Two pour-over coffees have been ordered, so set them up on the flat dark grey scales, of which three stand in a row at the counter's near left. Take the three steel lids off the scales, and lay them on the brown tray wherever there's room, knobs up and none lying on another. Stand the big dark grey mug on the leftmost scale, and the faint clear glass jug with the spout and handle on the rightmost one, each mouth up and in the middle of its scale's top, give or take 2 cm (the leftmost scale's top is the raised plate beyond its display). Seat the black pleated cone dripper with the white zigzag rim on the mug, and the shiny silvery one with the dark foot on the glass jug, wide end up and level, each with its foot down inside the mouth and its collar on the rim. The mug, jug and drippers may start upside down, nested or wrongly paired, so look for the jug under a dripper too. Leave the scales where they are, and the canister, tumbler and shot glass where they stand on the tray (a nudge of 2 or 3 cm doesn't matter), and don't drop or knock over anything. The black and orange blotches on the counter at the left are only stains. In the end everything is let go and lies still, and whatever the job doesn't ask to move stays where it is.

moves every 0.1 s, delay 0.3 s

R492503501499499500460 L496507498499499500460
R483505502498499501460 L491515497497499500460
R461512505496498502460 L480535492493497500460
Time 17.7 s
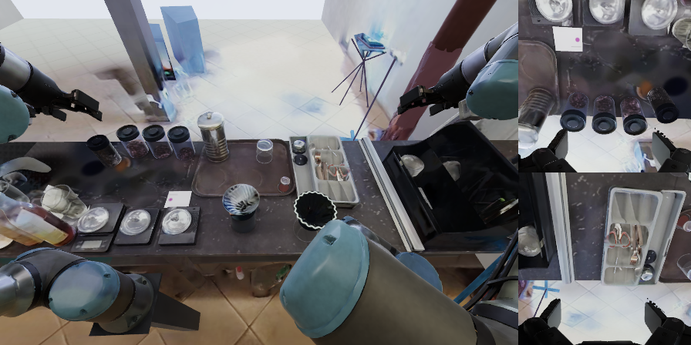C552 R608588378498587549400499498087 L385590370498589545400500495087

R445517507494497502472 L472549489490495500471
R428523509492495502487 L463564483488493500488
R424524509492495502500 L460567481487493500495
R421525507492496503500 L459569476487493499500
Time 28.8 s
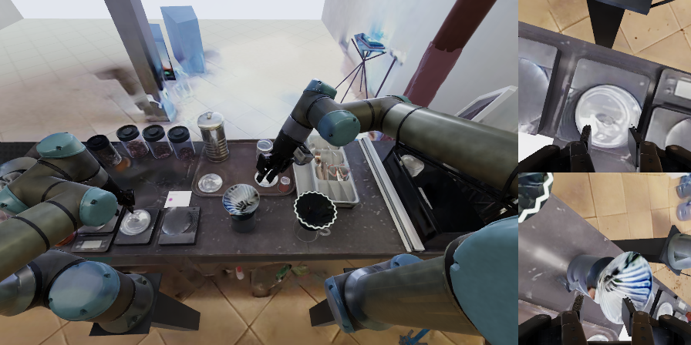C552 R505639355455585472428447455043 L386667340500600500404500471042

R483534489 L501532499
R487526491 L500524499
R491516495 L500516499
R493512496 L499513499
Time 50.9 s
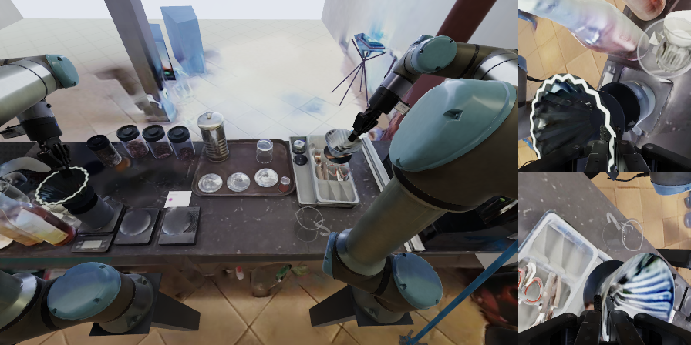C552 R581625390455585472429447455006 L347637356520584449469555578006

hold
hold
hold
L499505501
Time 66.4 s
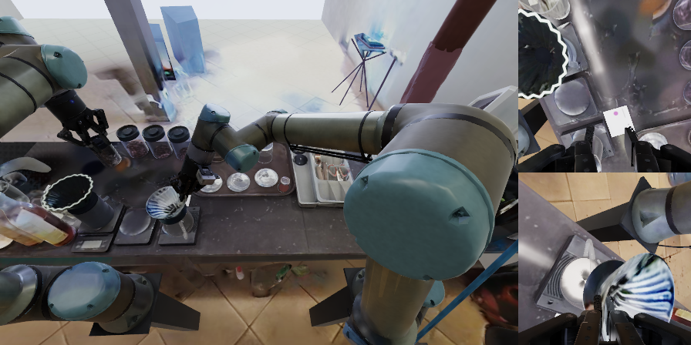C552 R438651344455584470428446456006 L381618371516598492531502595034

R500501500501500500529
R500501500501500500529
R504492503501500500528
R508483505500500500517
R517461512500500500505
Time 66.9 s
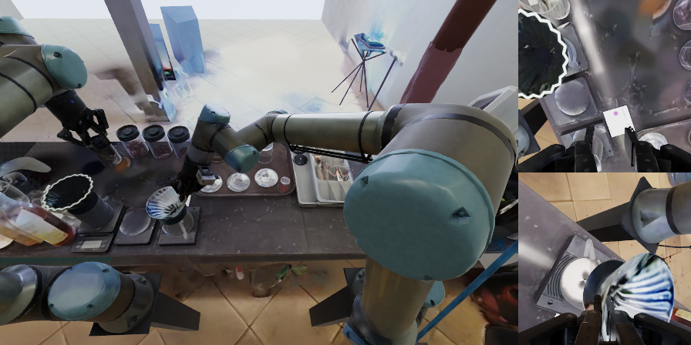C552 R438652344455585471428447456018 L381618371516598492531502595034

R523446516
R522436516
R518439513
R510455508
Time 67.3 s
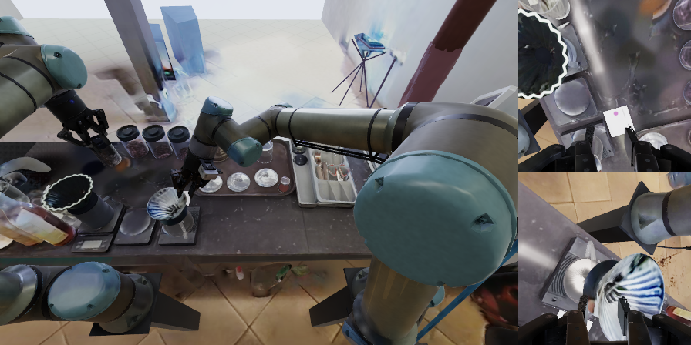C552 R443641347456585470427447456034 L381618371516598492531502595034

R507469506
R502487502
R501493502
R500498501
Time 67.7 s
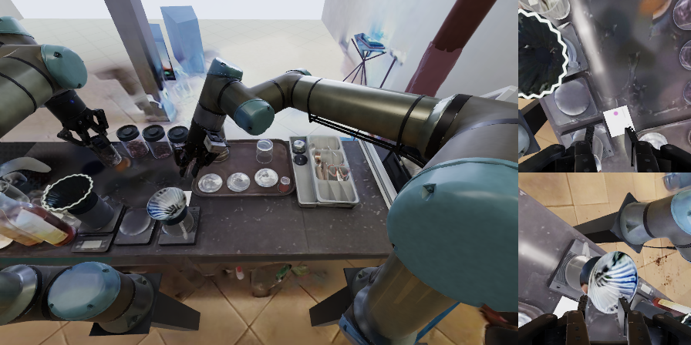C552 R448624350456585470427447456034 L381618371516598492531502595034

R500498501
hold
hold
hold
hold
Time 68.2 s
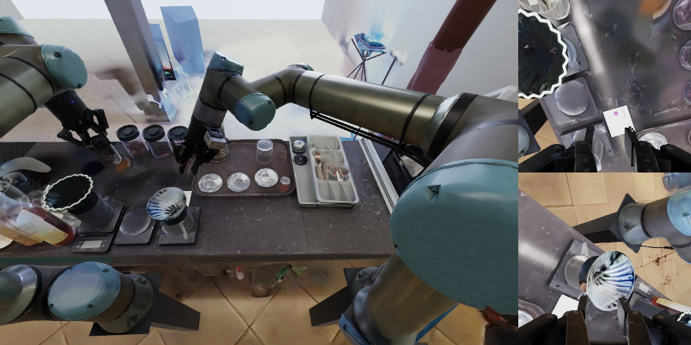C552 R448622350456585471428447456034 L381618371516598492531502595034

hold
hold
hold
hold
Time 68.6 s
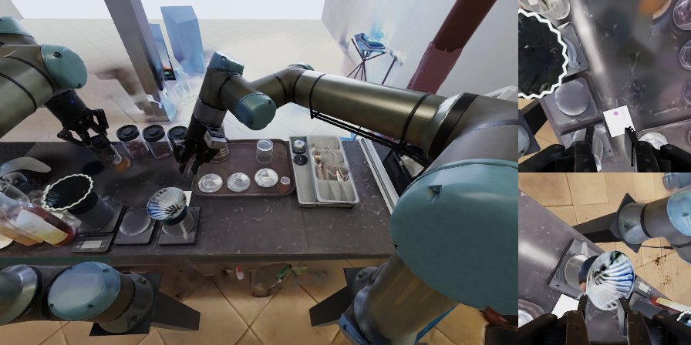C552 R448622351456585471428447456034 L381618371516598492531502595034

hold
hold
hold
hold
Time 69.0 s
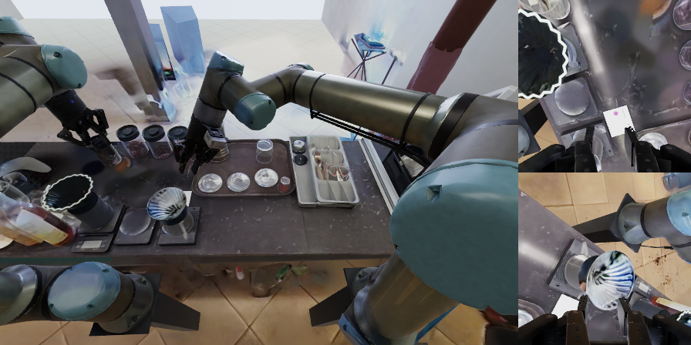C552 R448622351455585471428447456034 L381618371516598492531502595034

hold
hold
hold
hold
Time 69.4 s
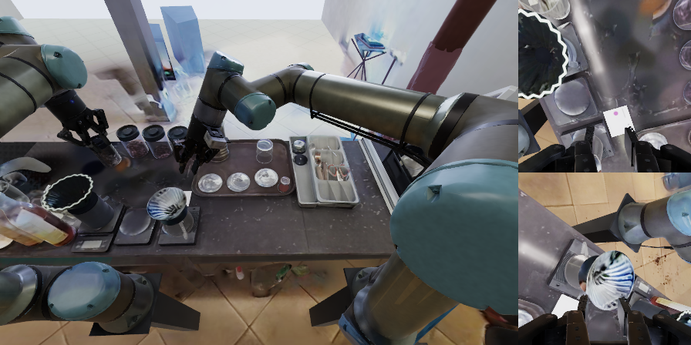C552 R448622351455585471428447456034 L381618371516598492531502595034

done
